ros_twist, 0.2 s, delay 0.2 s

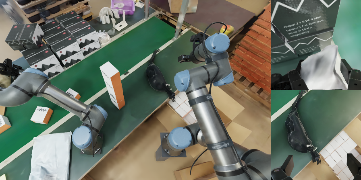R 379 -330 430, 47 2 -88, 2 -100 -1, 88. L 519 870 111, 29 -52 -81, -91 -42 -5, 63. Camera -190 -45 1094, 50 2 -87, 1 -100 -2

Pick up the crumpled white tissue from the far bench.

right_twist: {linear: {x: 0.000, y: 0.000, z: 0.000}, angular: {x: 0.00, y: 0.00, z: 0.00}}
right_gripper: {position: 0.088}
left_twist: {linear: {x: 0.001, y: 0.002, z: 0.002}, angular: {x: 0.00, y: 0.00, z: 0.00}}
left_gripper: {position: 0.023}
